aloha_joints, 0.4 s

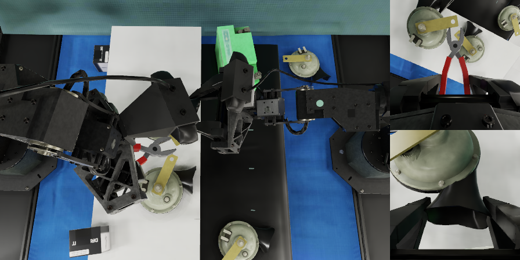R joints -1 -11 28 -21 11 23, 29 7 273, 10 88 -46, 99 -11 0, 47. L joints -13 5 -30 2 113 -37, -79 109 365, 3 -4 -100, -91 -42 -1, 47. Camera -166 -4 811, 28 0 -96, 1 -100 0
[-0.228, 0.092, -0.526, 0.033, 1.974, -0.654, 0.69, -0.021, -0.188, 0.495, -0.358, 0.189, 0.395, 0.70]

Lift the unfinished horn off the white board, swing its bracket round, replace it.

[-0.127, 0.177, -0.647, 0.026, 2.004, -0.559, 0.65, -0.021, -0.188, 0.495, -0.358, 0.188, 0.395, 0.04]
